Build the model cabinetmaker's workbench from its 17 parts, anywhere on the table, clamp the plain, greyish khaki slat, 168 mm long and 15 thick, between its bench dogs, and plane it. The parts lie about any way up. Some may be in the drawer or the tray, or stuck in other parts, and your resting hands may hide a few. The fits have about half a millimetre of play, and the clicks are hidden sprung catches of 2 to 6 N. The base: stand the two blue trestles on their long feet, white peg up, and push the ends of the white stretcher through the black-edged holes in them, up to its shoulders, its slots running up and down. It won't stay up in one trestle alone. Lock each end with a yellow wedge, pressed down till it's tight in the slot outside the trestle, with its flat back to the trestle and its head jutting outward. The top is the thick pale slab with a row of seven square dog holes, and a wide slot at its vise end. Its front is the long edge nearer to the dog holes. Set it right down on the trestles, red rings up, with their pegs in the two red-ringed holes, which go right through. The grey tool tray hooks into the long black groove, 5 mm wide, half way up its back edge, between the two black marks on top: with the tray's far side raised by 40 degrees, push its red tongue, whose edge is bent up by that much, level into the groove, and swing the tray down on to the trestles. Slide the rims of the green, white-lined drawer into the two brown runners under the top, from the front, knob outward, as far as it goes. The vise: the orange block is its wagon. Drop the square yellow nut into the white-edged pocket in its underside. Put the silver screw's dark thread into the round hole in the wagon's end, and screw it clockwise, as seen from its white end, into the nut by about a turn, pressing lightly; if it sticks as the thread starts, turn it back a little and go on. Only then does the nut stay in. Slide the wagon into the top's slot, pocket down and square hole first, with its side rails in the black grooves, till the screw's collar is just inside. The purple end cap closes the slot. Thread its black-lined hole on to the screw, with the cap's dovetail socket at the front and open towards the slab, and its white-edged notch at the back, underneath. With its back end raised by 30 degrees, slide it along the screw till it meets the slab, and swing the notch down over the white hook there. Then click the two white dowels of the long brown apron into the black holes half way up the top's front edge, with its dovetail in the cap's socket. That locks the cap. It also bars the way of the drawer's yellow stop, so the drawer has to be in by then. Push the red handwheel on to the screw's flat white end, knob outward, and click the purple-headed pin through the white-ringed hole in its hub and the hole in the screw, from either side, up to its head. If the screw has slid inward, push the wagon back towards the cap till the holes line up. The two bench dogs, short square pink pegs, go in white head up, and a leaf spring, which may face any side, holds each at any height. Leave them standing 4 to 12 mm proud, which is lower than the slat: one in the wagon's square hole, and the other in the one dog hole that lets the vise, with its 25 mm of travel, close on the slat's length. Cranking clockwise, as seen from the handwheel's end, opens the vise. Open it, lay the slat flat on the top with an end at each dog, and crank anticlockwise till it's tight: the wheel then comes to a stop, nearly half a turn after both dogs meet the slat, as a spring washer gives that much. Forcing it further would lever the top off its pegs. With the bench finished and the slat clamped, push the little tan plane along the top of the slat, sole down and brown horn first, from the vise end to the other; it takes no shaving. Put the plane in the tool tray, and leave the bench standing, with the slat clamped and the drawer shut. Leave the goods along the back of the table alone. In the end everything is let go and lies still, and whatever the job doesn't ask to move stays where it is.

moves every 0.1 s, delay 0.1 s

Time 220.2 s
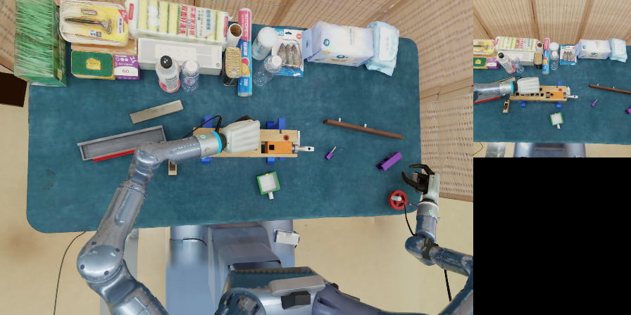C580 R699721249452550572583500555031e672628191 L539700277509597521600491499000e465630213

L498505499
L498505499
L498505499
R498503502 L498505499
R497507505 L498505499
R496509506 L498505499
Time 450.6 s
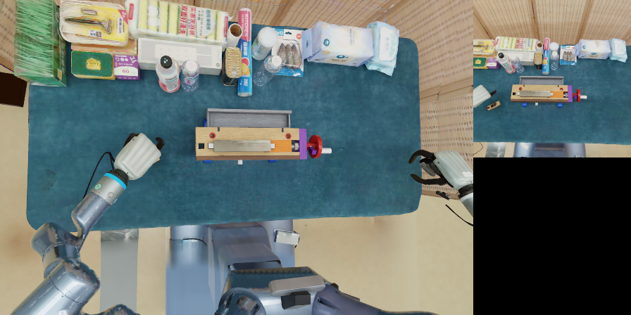C580 R666680251442581493489501599030e674590164 L471711263489597522581497558096e458615208

L501538480499508503500
L500529491499503501500
L500514499
L501505498
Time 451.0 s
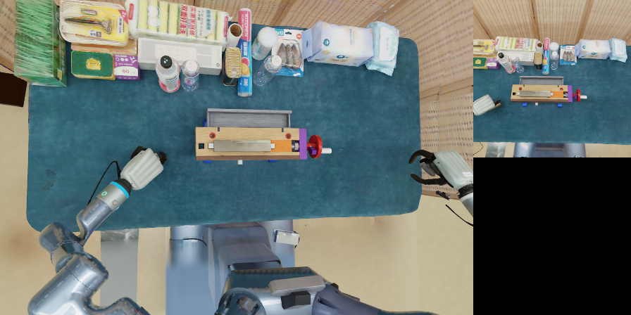C580 R666680251442581493489501599030e674590164 L471726257487597522587500549096e457629206

hold
hold
L499508502
L498516504
L499519502
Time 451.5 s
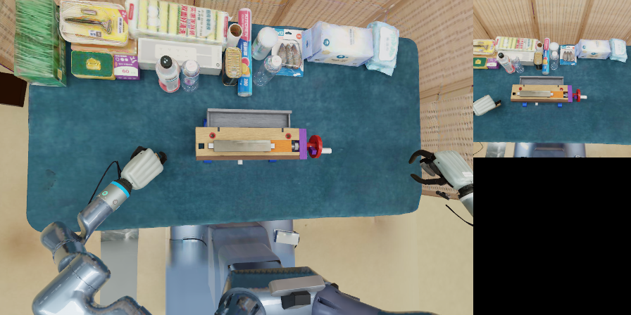C580 R666680251442581493489501599030e674590164 L470729258487597523587500549096e457633205

L499518501
L499513501
L500509500
L500505500
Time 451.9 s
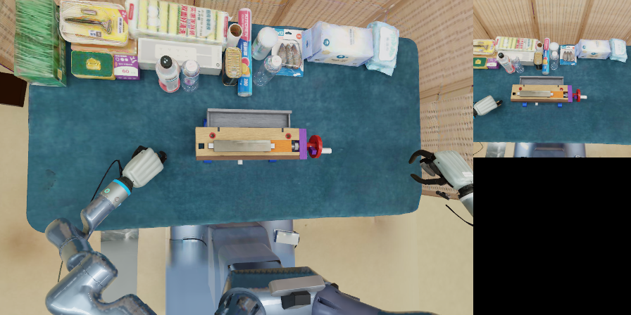C580 R666680251442581493489501599030e674590164 L470734258487597523587500549096e458639203

L500503499
hold
hold
L499501500500500500460
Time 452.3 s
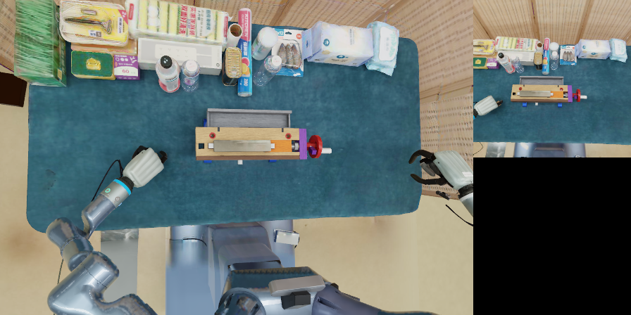C580 R666680251442581493489501599030e674590164 L470735258488597523587500549096e459640203

L499500500500500500460
L500500499500500500460
L500500500500500500460
L500500500500500500460
